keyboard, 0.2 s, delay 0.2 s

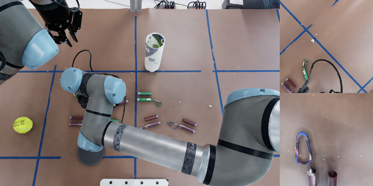R -84 776 279, 40 90 15, -34 0 94, 12. L -221 494 371, 0 100 -1, 68 0 73, 22. Camera 795, 1 94 35, 100 -1 0

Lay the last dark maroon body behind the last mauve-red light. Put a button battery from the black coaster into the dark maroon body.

R> z14
